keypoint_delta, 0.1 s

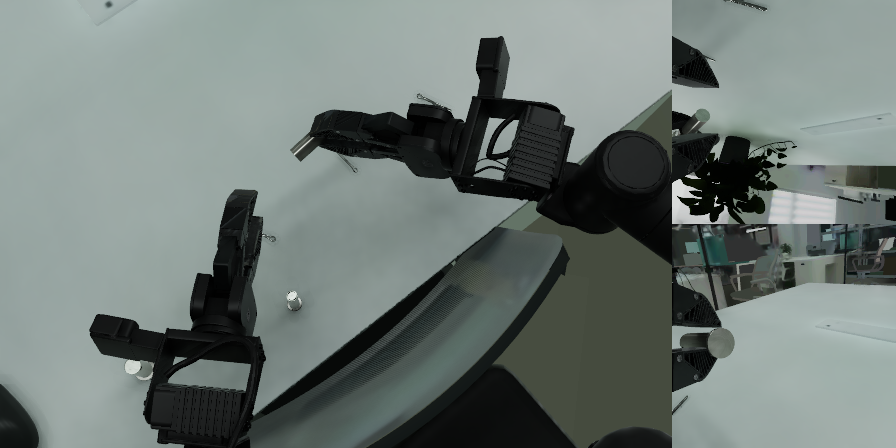R -10 865 336, -88 41 25, 38 91 -16, 19. L -101 854 239, 12 38 92, -5 -92 39, 44. Camera 1002, 0 97 25, 100 0 0

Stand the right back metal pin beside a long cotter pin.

R526503518510527499498491508 L502498491508505499495512492
